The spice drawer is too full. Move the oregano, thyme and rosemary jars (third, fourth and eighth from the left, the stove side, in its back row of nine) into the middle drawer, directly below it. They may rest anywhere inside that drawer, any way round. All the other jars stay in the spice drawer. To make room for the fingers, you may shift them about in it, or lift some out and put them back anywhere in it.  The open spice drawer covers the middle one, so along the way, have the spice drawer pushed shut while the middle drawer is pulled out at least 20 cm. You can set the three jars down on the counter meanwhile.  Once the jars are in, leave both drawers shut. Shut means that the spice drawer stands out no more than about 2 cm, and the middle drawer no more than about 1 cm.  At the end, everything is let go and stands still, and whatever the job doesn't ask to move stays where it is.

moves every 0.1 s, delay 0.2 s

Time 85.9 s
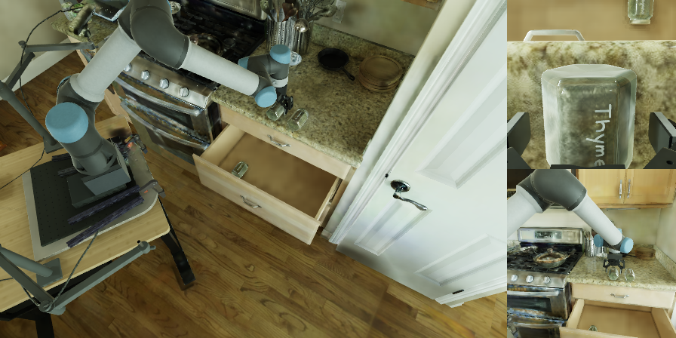C558 R525748484500600500415500553085

hold
R501500500500500500460
R500498499500500500460
R500498499500500500460
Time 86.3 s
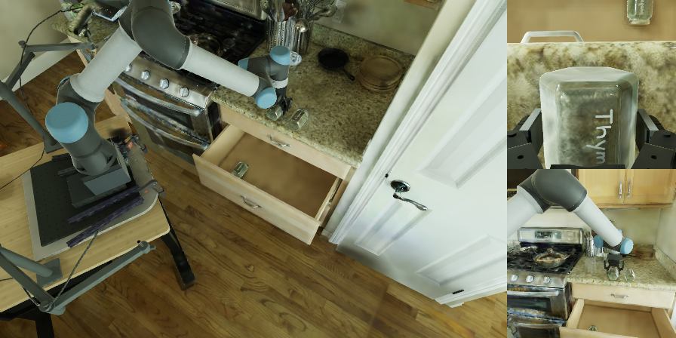C558 R525749484500600500416500554062

R500498499500500500460
R500498499
R500498499
R500498499
R500498500
R500498500
R501498500
R501498500
R501494499
R500491498
R496479493
R493468488
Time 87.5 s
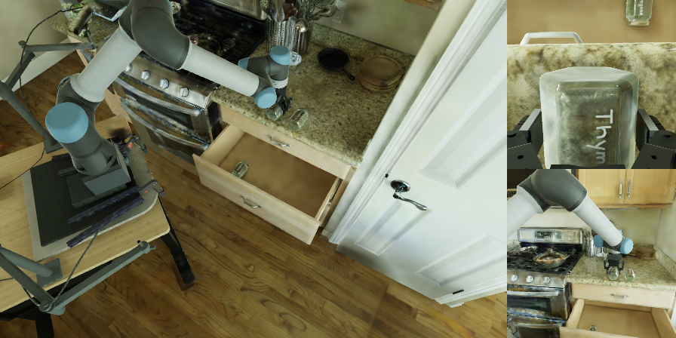C558 R525748483499600500416500554062

R482464472
R472464458
R459472440
R449479426500499500490
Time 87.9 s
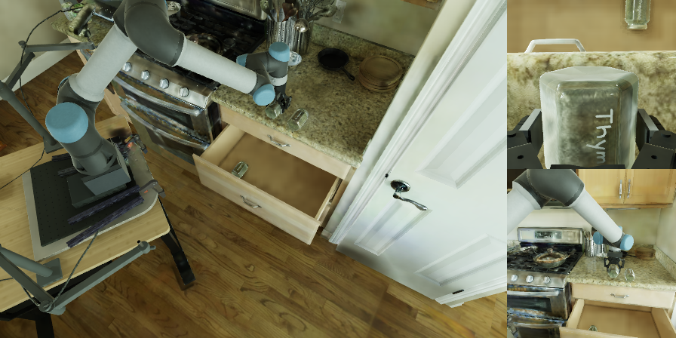C558 R522741479499600500416500554062

R446495424
R445508426501499501490
R455536445502499503490
R465560463504499505490
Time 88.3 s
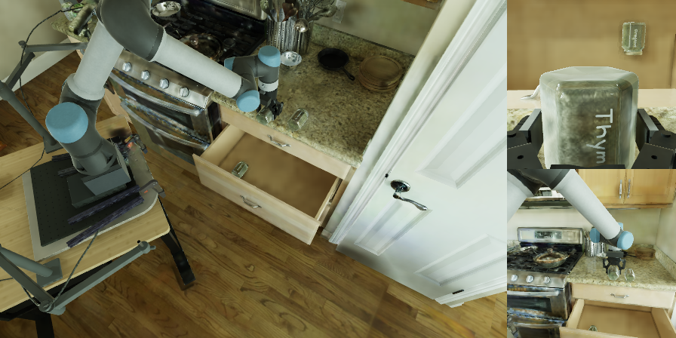C558 R512737464499600500415499553062

R477583482505499507490
R485599495506500509490
R490610503507500510490
R493615507507500511490
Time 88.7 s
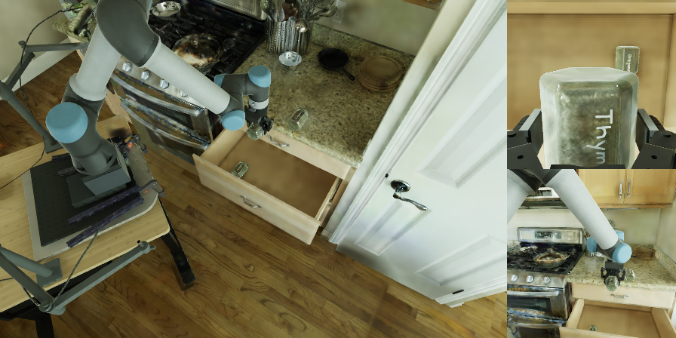C558 R502751453495600503415494553062

R496618509507500511490
R497619510507500511490
R498620510507500510490
R498620510506500509490
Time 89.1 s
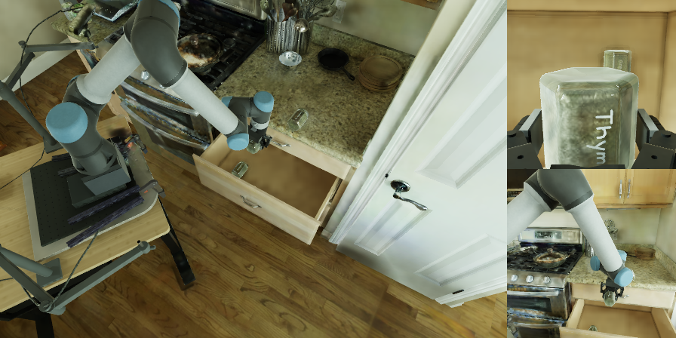C558 R501775454487599508416485552062

R499620508504500507490
R500621508503500504490
R501620507
R501619506
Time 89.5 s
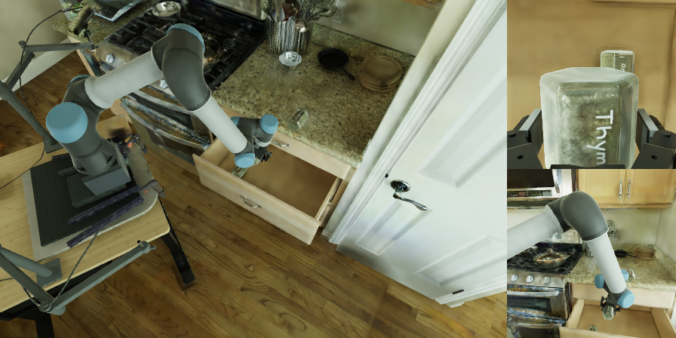C558 R501803457479597513418476551062

R501610506
R500602506
R499587505
R499574505
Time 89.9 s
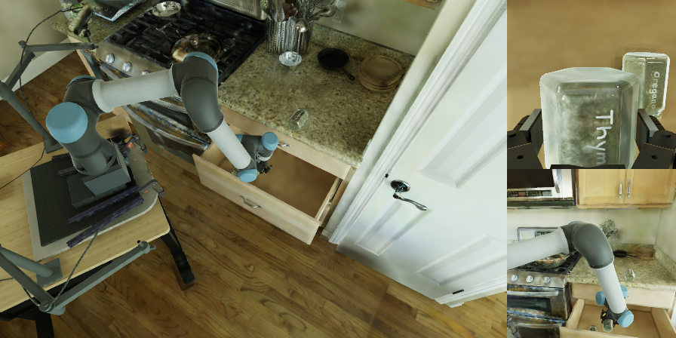C558 R502833458478597514418474551062

R498557504
R498545504
R498532503
R498522503
